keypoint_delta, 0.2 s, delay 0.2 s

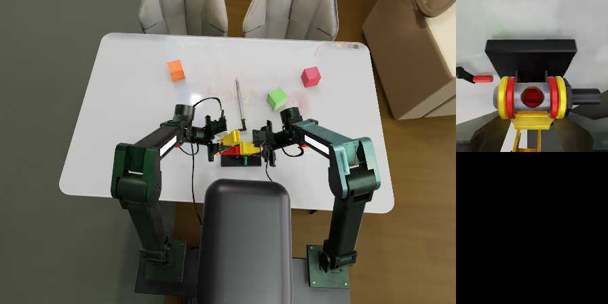R 91 872 329, -72 69 -1, 1 0 -100, 45. L -8 818 337, 84 53 6, -10 4 99, 45. Camera 949, -1 94 34, 100 1 0

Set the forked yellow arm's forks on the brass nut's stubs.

R500500500500500455499500545 L503501497515484442503489531
